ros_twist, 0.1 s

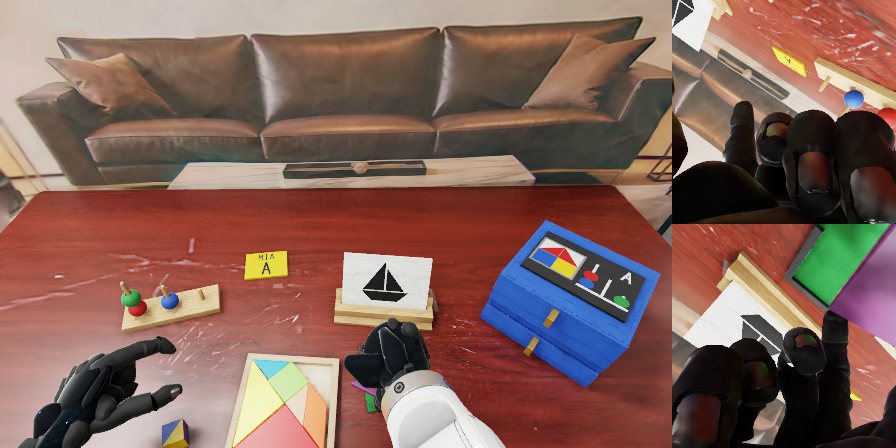R 412 -83 60, 1 -1 -100, -100 4 -1, 40, tips -60 -127 168, -29 -172 164, -30 -151 102, -14 -149 95, -3 -130 70. L 388 217 130, 40 -87 -30, 90 43 -3, 49, tips -38 126 204, -19 177 195, -1 133 118, 2 131 100, 14 126 83. Camera 165 -9 616, 73 1 -68, 1 -100 0

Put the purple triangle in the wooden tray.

right_twist: {linear: {x: 0.013, y: 0.091, z: 0.008}, angular: {x: 0.07, y: -0.01, z: -0.18}}
right_gripper: {position: 0.020}
right_thumb: {thumb_x: 0.000, thumb_y: 0.000, thumb_z: 0.000}
right_index: {index_x: 0.000, index_y: 0.000, index_z: 0.000}
right_middle: {middle_x: 0.000, middle_y: 0.000, middle_z: 0.000}
right_ring: {ring_x: 0.000, ring_y: 0.000, ring_z: 0.000}
right_little: {little_x: 0.000, little_y: 0.000, little_z: 0.000}
left_twist: {linear: {x: 0.000, y: 0.000, z: 0.000}, angular: {x: 0.00, y: 0.00, z: 0.00}}
left_gripper: {position: 0.051}
left_thumb: {thumb_x: 0.000, thumb_y: 0.000, thumb_z: 0.000}
left_index: {index_x: 0.000, index_y: 0.000, index_z: 0.000}
left_middle: {middle_x: 0.000, middle_y: 0.000, middle_z: 0.000}
left_ring: {ring_x: 0.000, ring_y: 0.000, ring_z: 0.000}
left_little: {little_x: 0.000, little_y: 0.000, little_z: 0.000}
